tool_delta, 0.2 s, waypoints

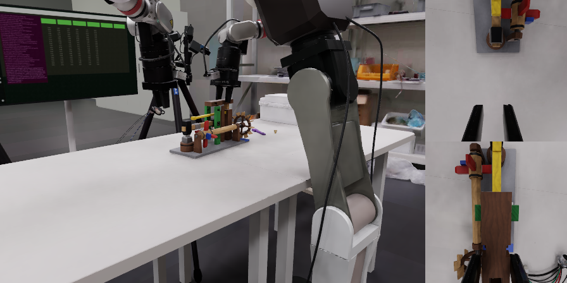R 41 145 1277, -13 98 -16, -76 0 65, 33. L -160 133 1053, 8 99 10, 76 0 -65, 22. Camera 316, 0 24 97, 100 0 0

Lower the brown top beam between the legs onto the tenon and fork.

R498501504500500500488 L500499499500500500499
